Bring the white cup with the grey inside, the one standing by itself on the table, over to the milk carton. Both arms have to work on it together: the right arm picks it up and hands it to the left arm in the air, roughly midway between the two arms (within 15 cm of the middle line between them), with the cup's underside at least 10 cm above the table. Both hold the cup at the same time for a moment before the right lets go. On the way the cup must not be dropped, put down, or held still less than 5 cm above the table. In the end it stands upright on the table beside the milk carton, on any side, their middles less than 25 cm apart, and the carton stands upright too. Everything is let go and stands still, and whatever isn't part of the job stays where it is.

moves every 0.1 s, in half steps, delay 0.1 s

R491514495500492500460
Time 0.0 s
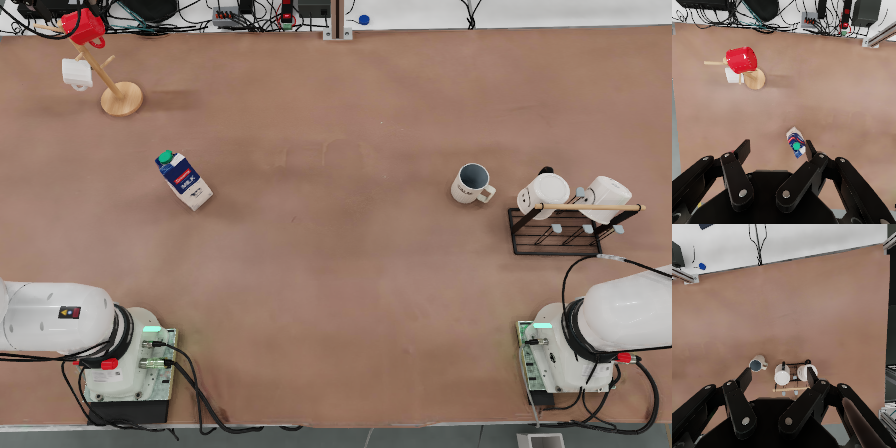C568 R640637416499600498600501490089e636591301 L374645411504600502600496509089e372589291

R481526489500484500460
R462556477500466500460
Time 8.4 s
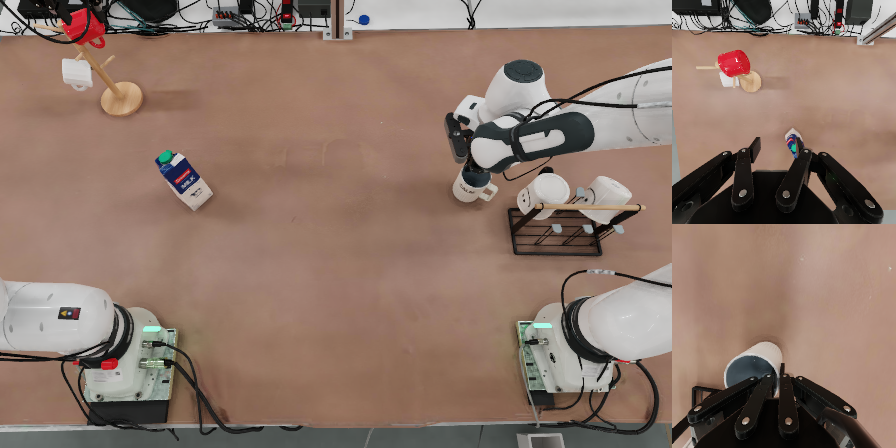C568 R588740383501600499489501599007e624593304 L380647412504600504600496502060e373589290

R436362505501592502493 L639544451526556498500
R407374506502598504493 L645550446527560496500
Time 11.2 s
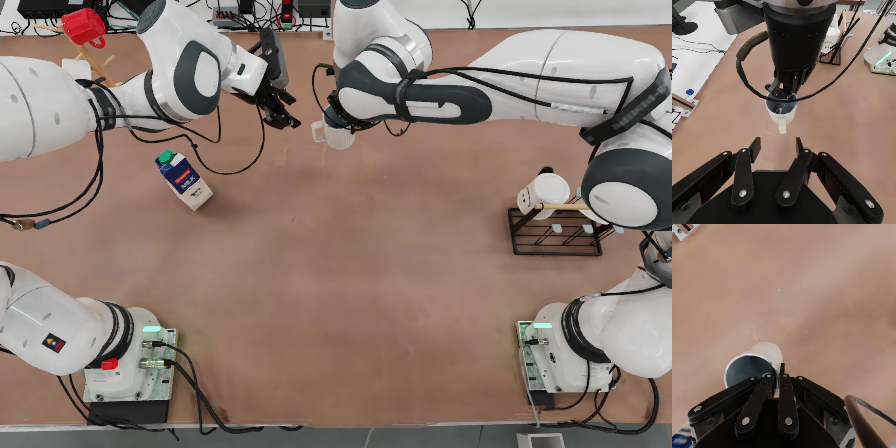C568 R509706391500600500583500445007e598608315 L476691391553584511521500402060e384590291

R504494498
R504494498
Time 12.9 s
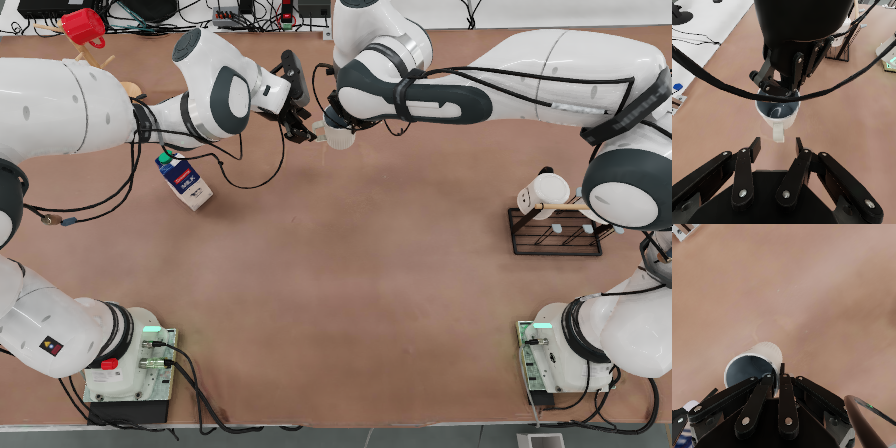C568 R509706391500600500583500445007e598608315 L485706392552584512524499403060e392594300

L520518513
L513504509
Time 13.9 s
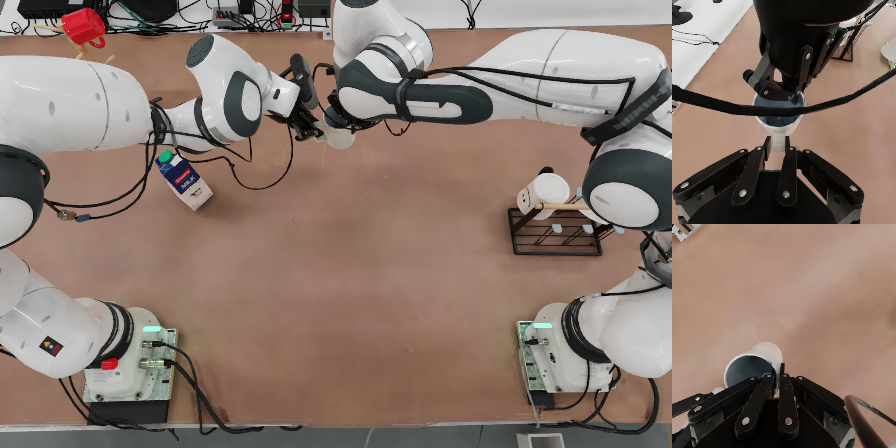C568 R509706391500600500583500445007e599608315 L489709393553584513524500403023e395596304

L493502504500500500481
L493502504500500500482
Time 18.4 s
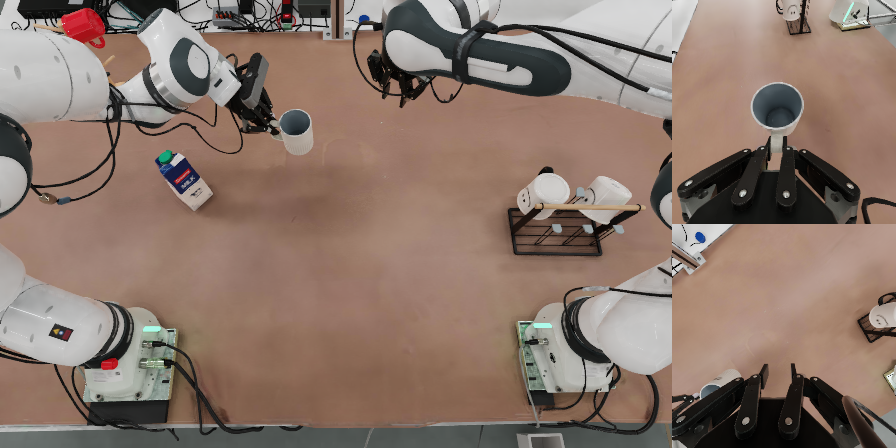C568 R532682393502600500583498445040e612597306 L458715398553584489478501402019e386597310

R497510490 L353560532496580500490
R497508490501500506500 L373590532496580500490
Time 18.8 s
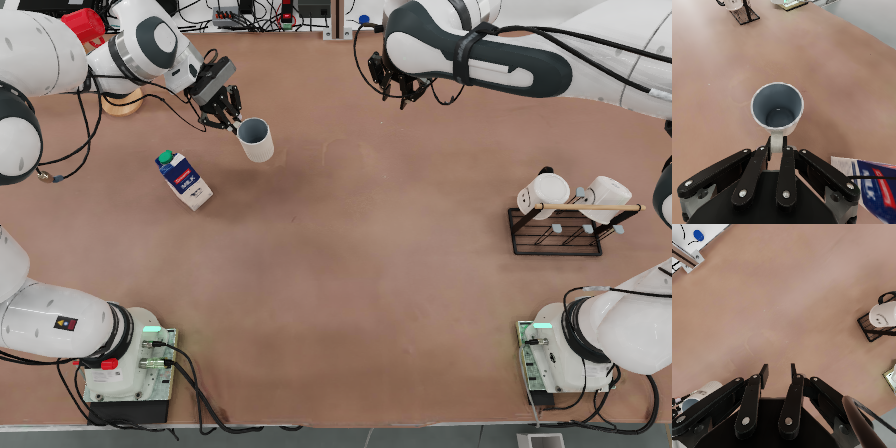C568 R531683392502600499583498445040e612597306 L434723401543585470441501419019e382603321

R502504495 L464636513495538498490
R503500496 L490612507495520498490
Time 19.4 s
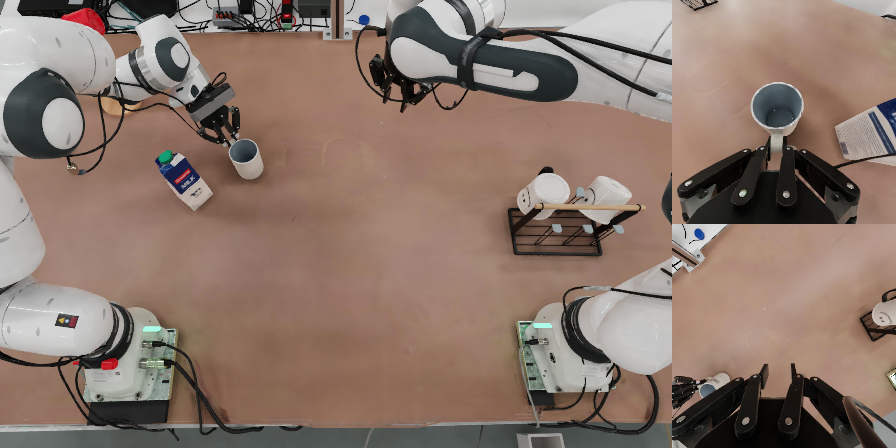C568 R532683391500600500583500445040e613596304 L428746403537584460426500432019e383616336

L500508500
L499508498
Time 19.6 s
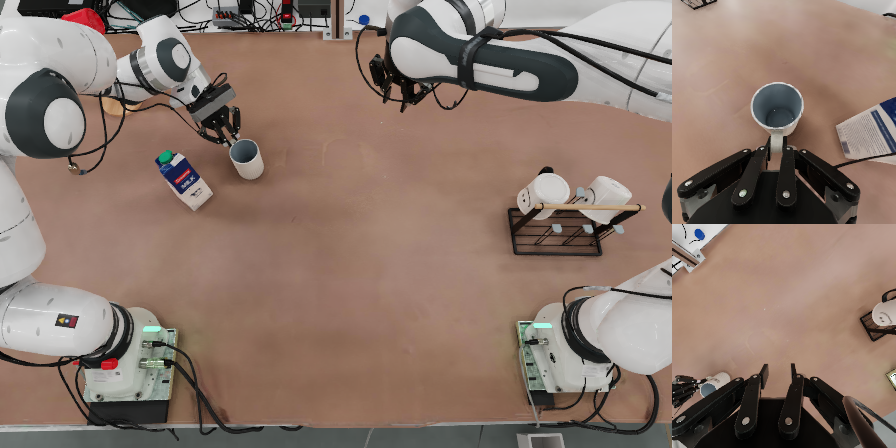C568 R532683391500600500583500445040e613596304 L428746404537584460426500432019e383616336

L498508496
L498510496
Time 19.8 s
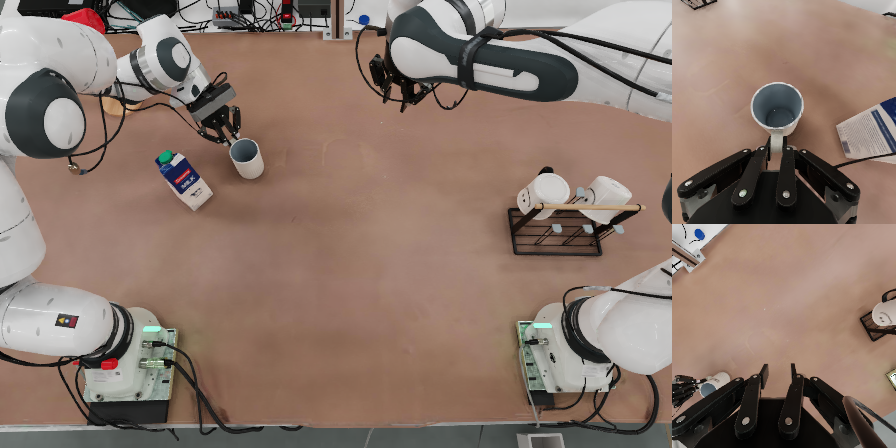C568 R532683391500600500583500445040e613596304 L428746404537584460426500433019e383616336

L498508496
L499508498
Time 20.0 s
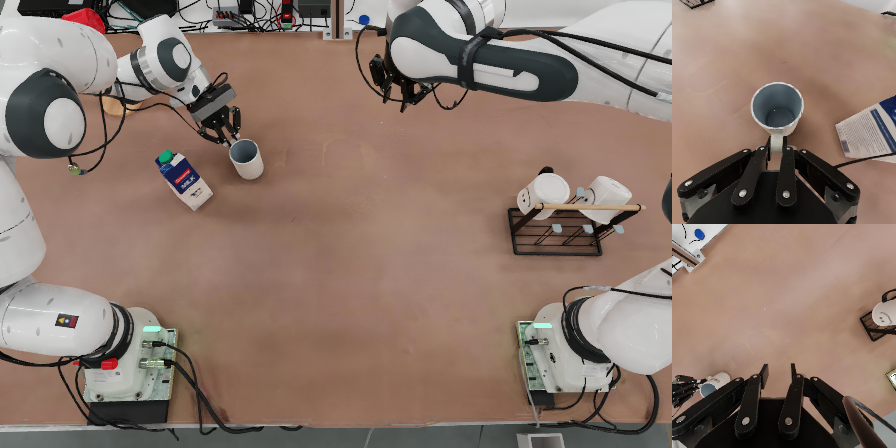C568 R532683391500600500583500445040e613596304 L428746404536584460425500433019e383616336

L499508498
L499508498
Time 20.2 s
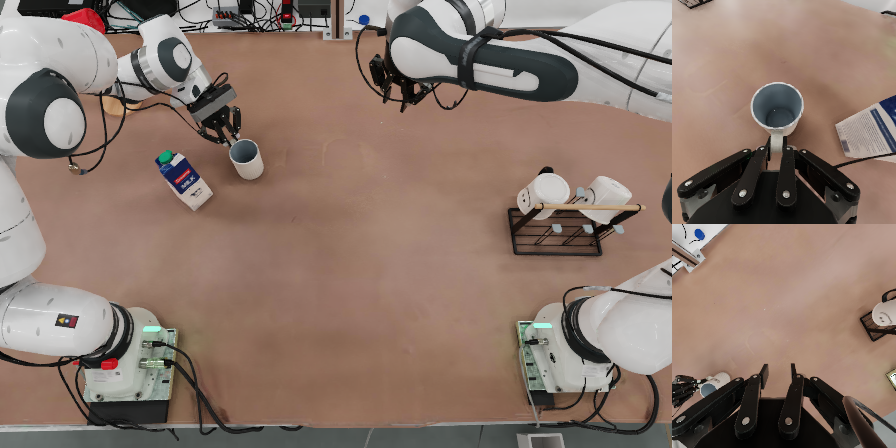C568 R532683391500600500583500445040e613596304 L428746404536584460425500434019e383616336

L499508498
L499508498
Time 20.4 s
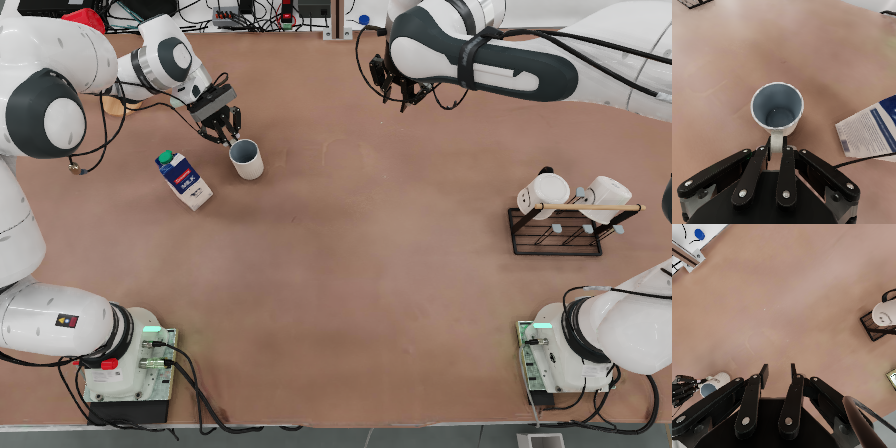C568 R532683391500600500583500445040e613596304 L428746404536584460425500434019e383616337

L499508498
L499506498
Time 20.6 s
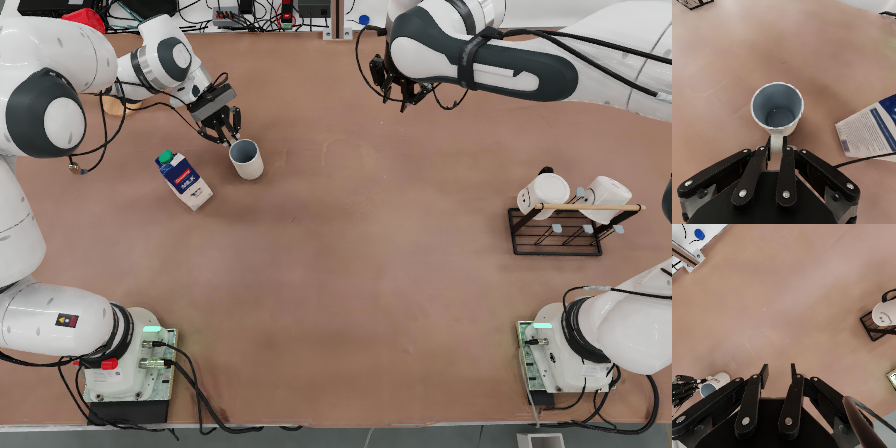C568 R532683391500600500583500445040e613596304 L428746404536584459425500434019e383617337

L499506498
L501506497
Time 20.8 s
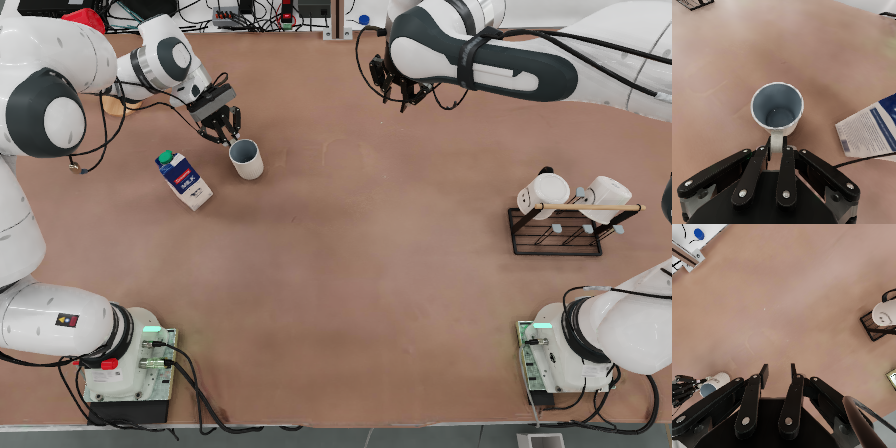C568 R532683391500600500583500445040e613596304 L428746404536584459425500434019e382617337

L501506497
L501506497
L501506497
L501506497500500500540
L501506497500500500540
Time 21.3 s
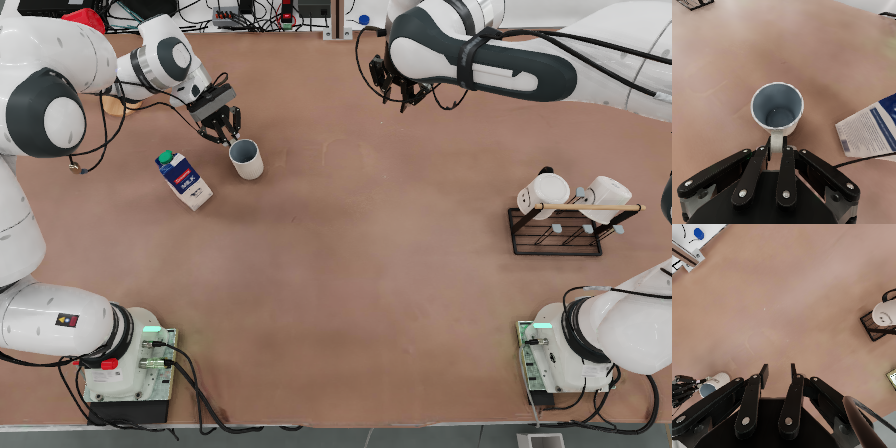C568 R532683391500600500583500445040e613596304 L428746404536584459425500434019e382617337

L501506497500500500540
L500504500500498500531
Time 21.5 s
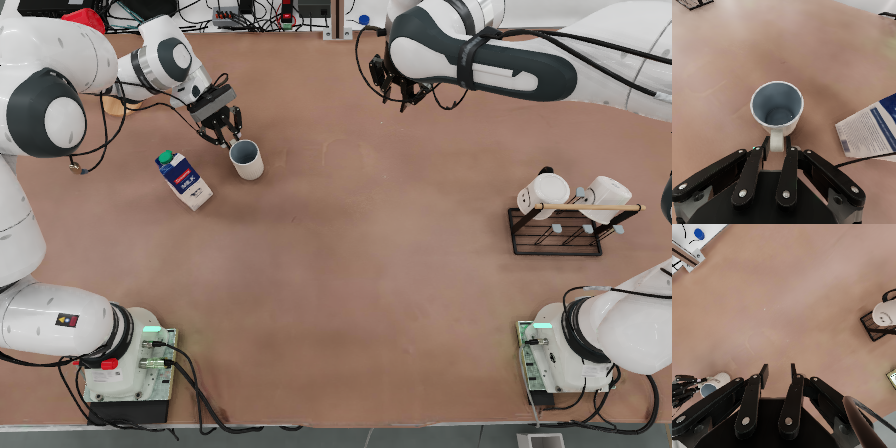C568 R532683391500600500583500445040e613596304 L428747403536584459425500434036e383617337

L500494504502498499518
L499486507
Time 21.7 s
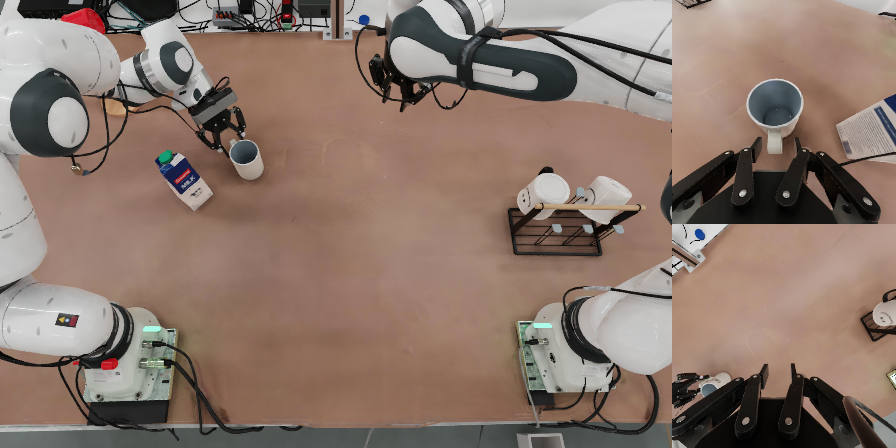C568 R532683392500600500583500445040e613596304 L428749403536583458425499434058e383618338

L499484507
L499486503
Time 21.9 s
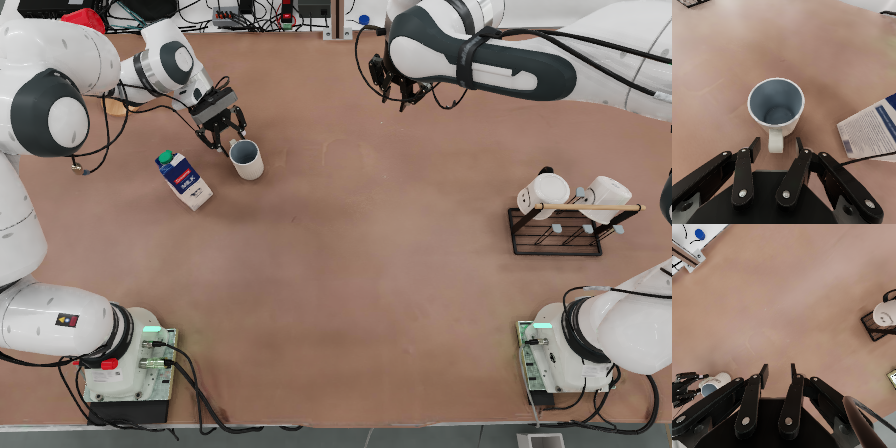C568 R531683392500600500583500445040e613596304 L428749403536584459425500434060e383618338

L499488498
L499490494
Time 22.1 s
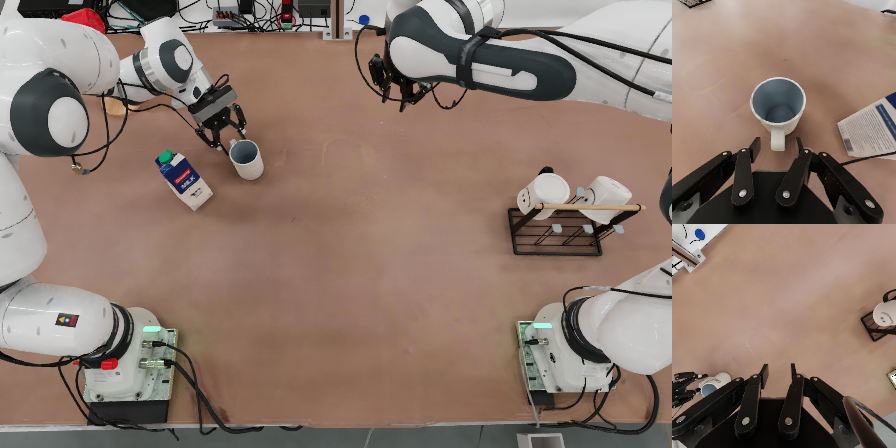C568 R531683392500600500583500445040e613596304 L428748404536584459425500434060e383618338

L500492491
L500496491
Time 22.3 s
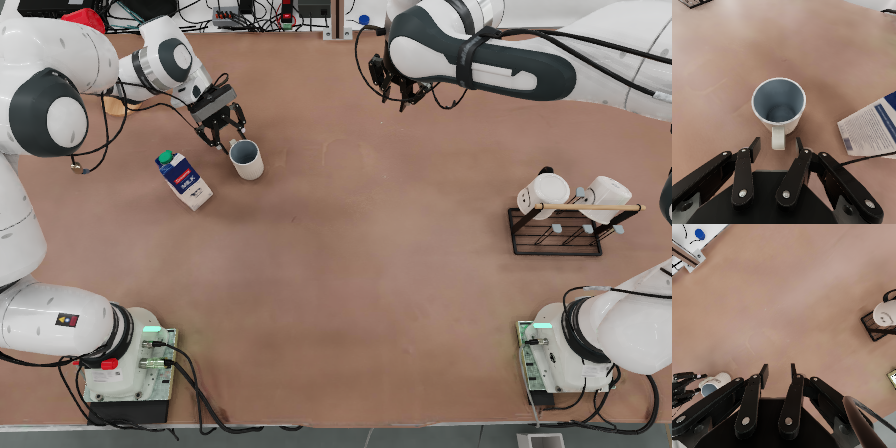C568 R531683392500600500583500445040e613596304 L428748405536584460425500434060e382618338

L499498489
L495488494
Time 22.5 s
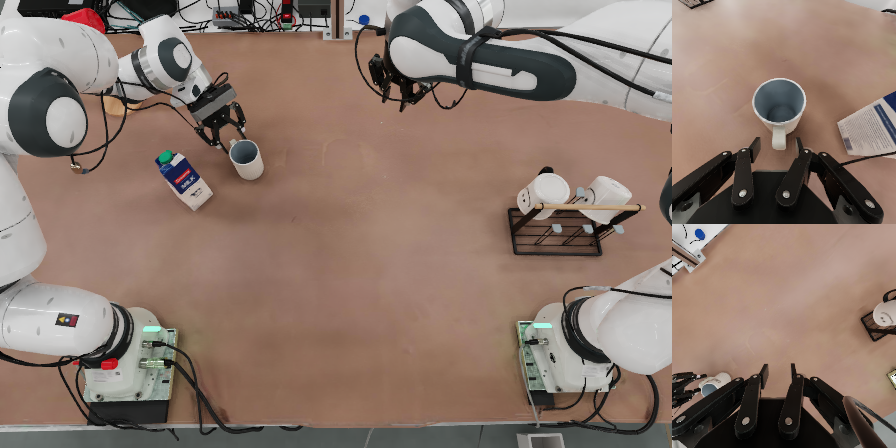C568 R531683392500600500583500445040e613596304 L428747405536584460425501434060e382618338

L491476500
L481454516
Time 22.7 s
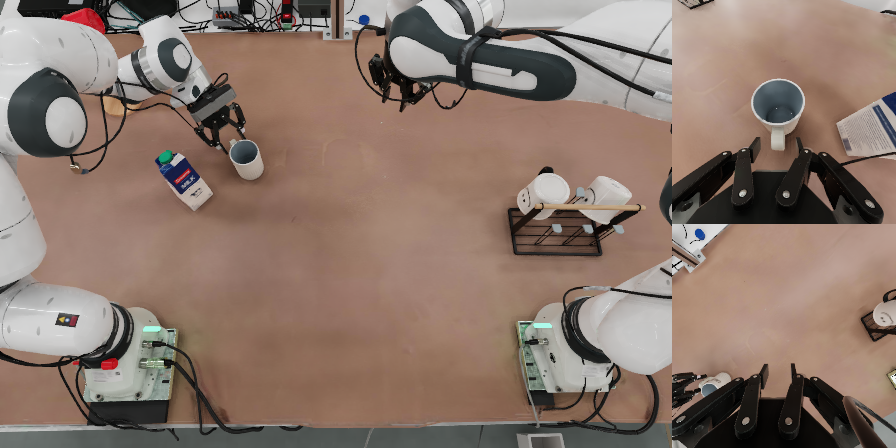C568 R531683392500600500583500445040e613596304 L427747404536584459425500434060e382617337

L473434527
L464414540
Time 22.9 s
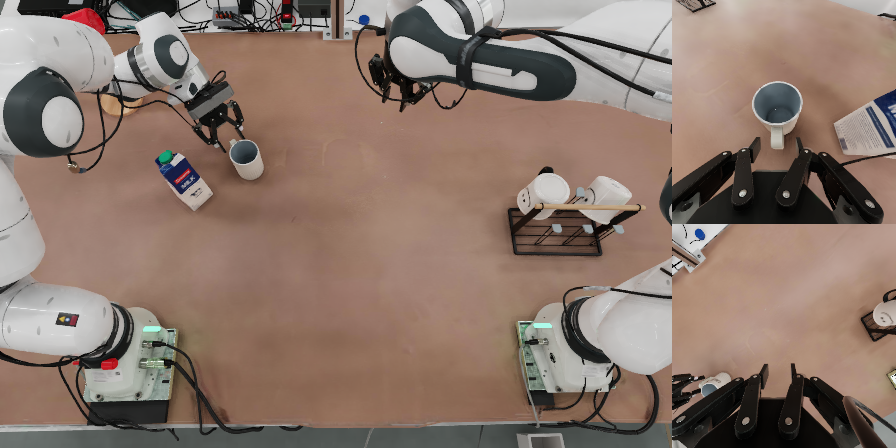C568 R531683392500600500583500445040e613596304 L426744405537584459425501434060e381616336

L457404553
L457412553
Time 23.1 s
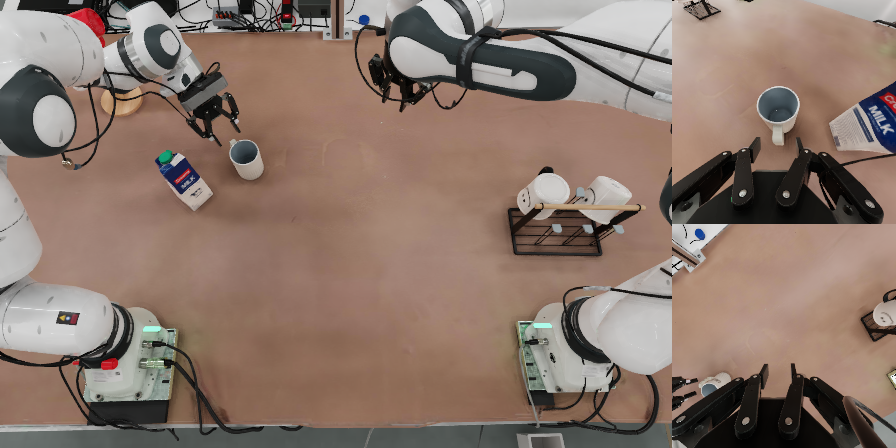C568 R531683392500600500583500445040e613596304 L424737407538583459425502433060e380614335

L460426549499500507500
L470454539499500507500
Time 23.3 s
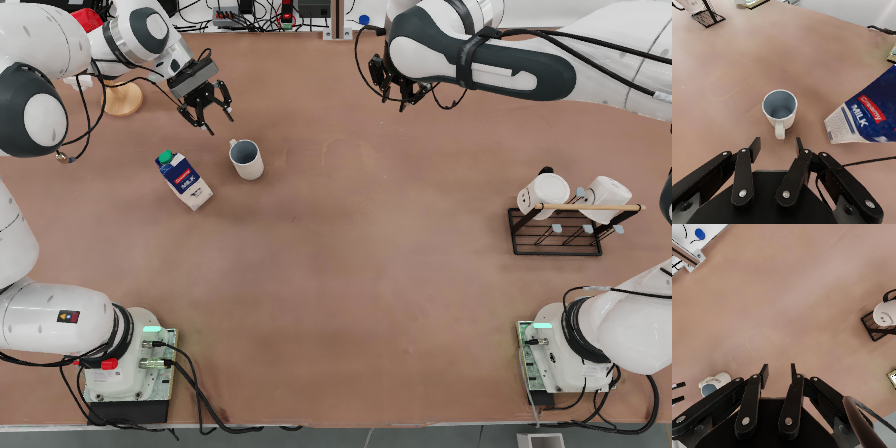C568 R531683392500600500583500445040e613596304 L421729410539583460425503434060e378613334

L481474529499500507500
L490492521497500508500
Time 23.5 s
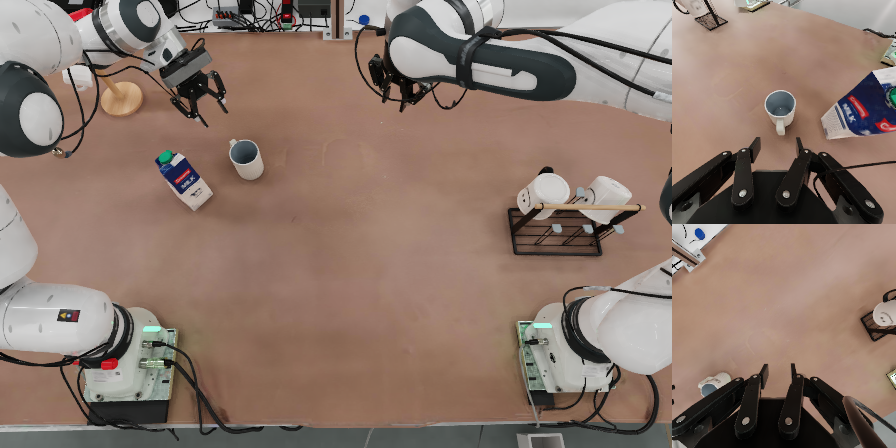C568 R531683392500600500583500445040e613596304 L419725412539583460425503434060e377612333

L492502515497500508500
L493506512496500506500
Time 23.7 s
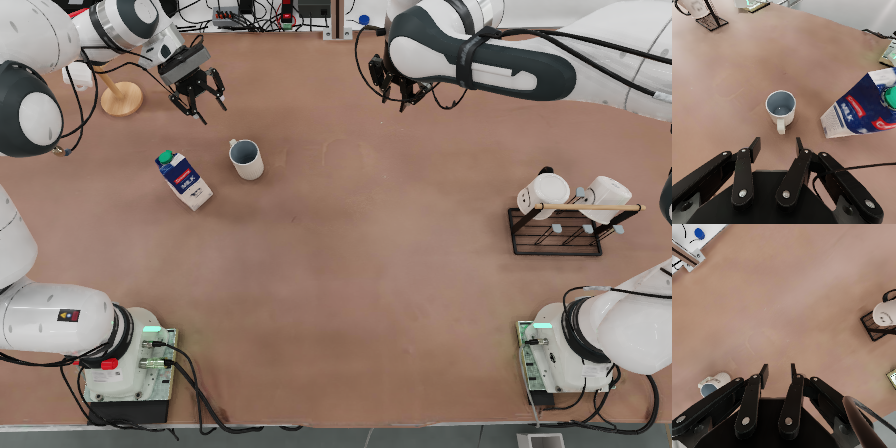C568 R532683392500600500583500445040e613596304 L419724413539583460425503434060e377612333

L493508512496500506500
L494508514498500505500
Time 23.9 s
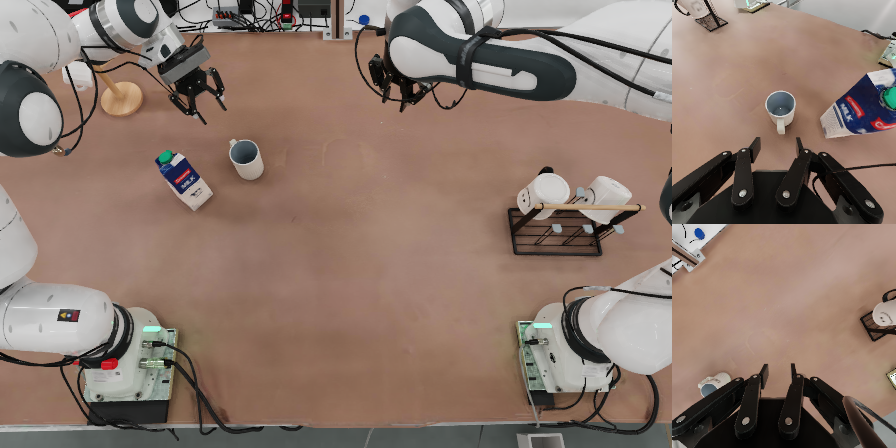C568 R532683392500600500583500445040e613596304 L419724413538583460425503434060e377612333

L494508514499498507500
L496508515498498505500
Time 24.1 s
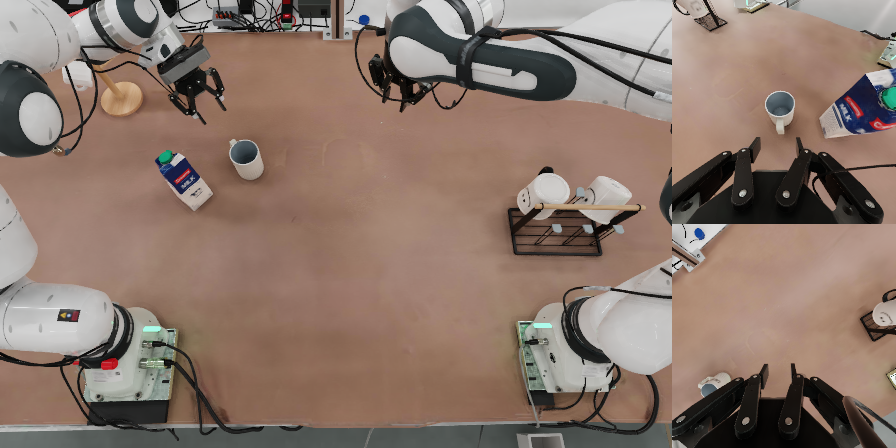C568 R532683392500600500583500445040e613596304 L418723413538583460425502434060e377612334

L499508512
L500508509
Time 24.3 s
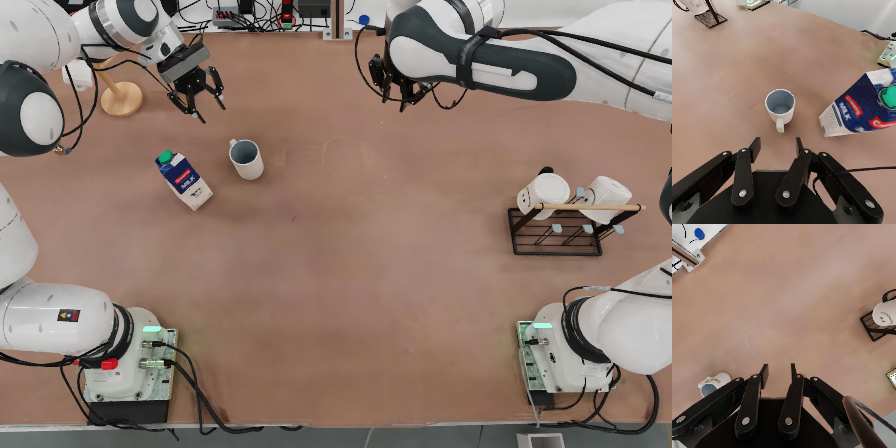C568 R532683392500600500583500445040e613596304 L418724414537584459425501433060e377613334

L503506505
L503504501
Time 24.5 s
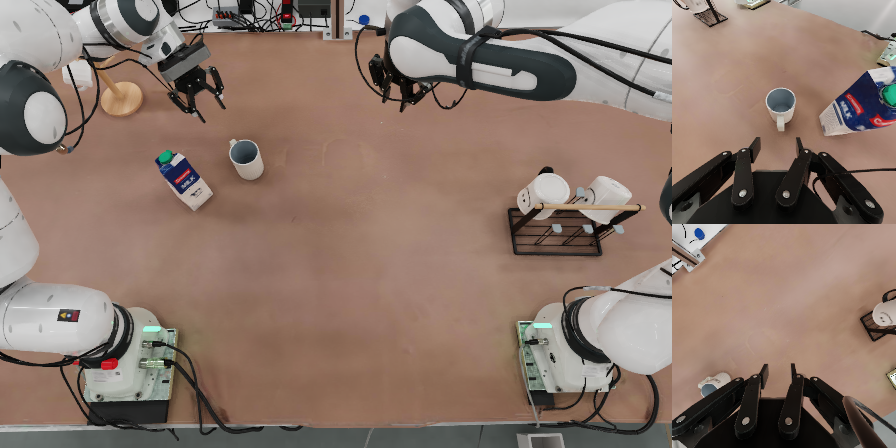C568 R532683392500600500583500445040e613596304 L418724414537583459426500433060e377614335

hold
L501496497
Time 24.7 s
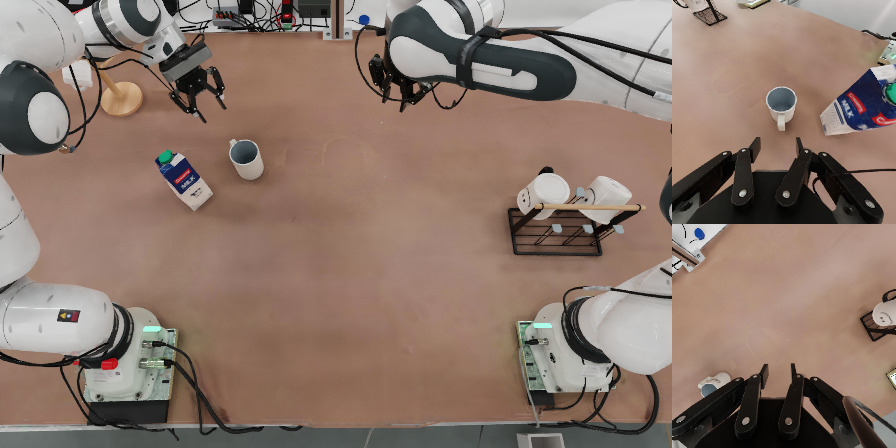C568 R532683392500600500583500445040e613596304 L418725415537584459425500433060e378615336

L498496496
L498496496
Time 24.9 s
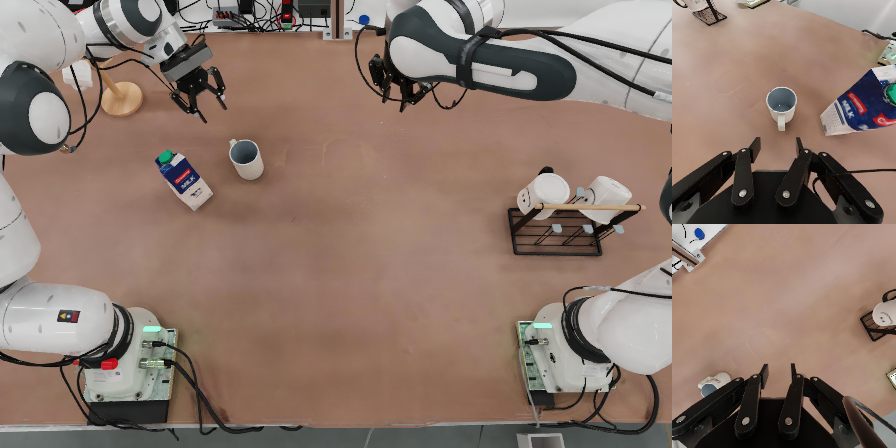C568 R532683392500600500583500445040e613596304 L418725415536584459425500433060e378615336

L498496496
L498496496
L498496496
L498496496
L498496496
L500496496
L500498496
L500500496
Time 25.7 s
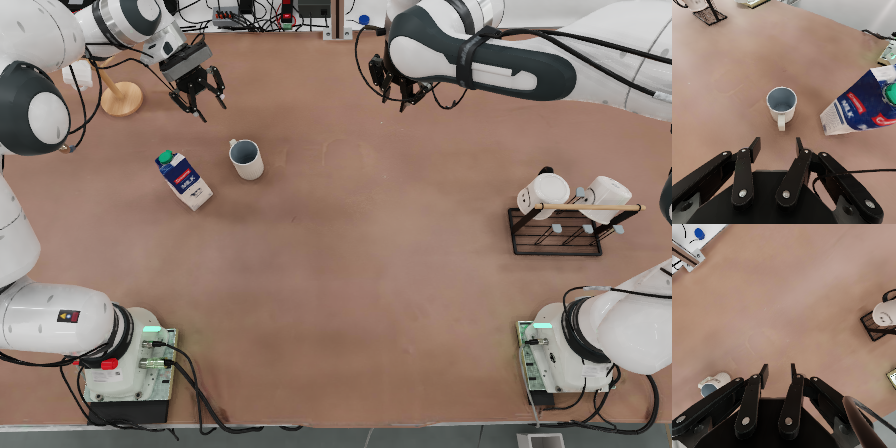C568 R532683392500600500583500445040e613596304 L418724415536584459425500433060e378615335

L500500496
L500502496
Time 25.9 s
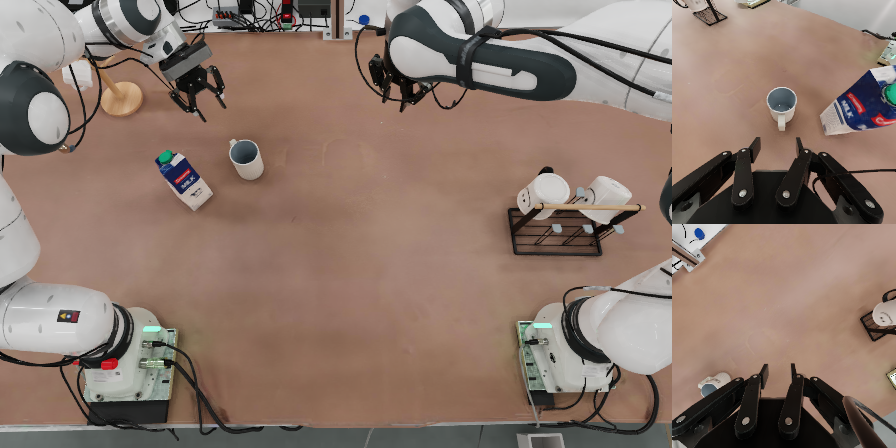C568 R532683392500600500583500445040e613596304 L418724415536584459425500433060e378614335

L500502496
L500502496
hold
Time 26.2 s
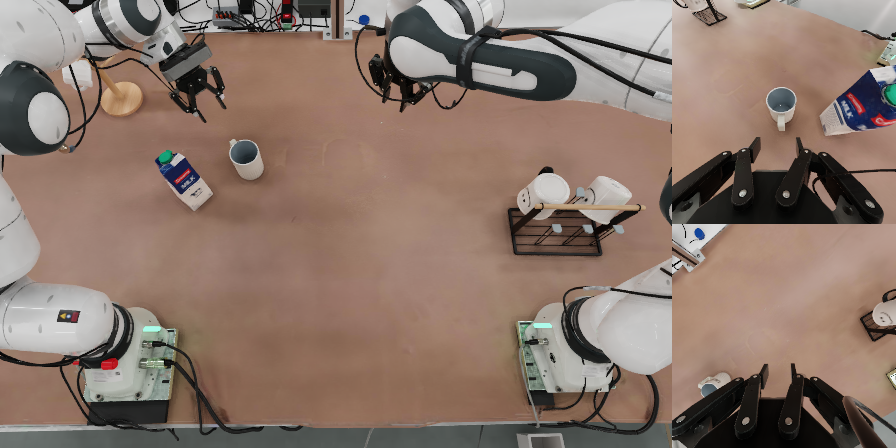C568 R532683392500600500583500445040e613596304 L418725415536584459425500433060e378614335

hold
hold
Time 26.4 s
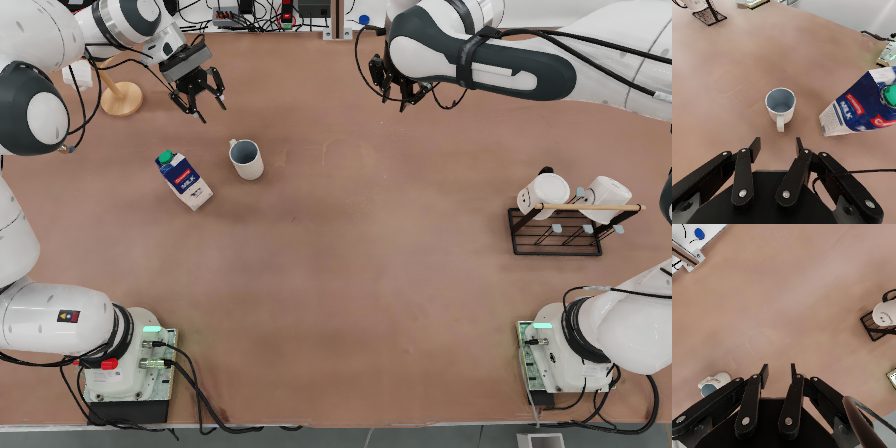C568 R532683392500600500583500445040e613596304 L418725414536584459425499433060e378614335

done
